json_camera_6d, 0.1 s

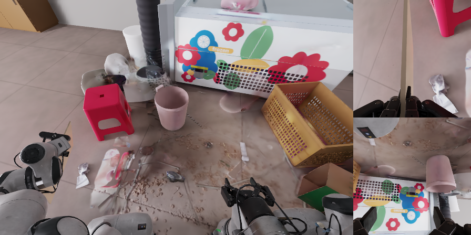R 226 226 562, 0 -31 95, -100 1 0, 89. L -660 195 854, -43 18 88, 89 23 39, 6. Camera 1117, 0 -64 -77
{"right": {"position": [0.226, 0.226, 0.562], "rotation": [0.011, 0.949, 0.314, -1.000, 0.011, 0.003], "gripper": 0.089}, "left": {"position": [-0.660, 0.195, 0.854], "rotation": [0.131, -0.956, 0.262, 0.894, 0.228, 0.385], "gripper": 0.006}}

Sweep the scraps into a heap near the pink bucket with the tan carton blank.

{"right": {"position": [0.226, 0.226, 0.562], "rotation": [0.011, 0.949, 0.314, -1.000, 0.011, 0.003], "gripper": 0.089}, "left": {"position": [-0.646, 0.224, 0.856], "rotation": [0.093, -0.961, 0.259, 0.907, 0.189, 0.375], "gripper": 0.000}}
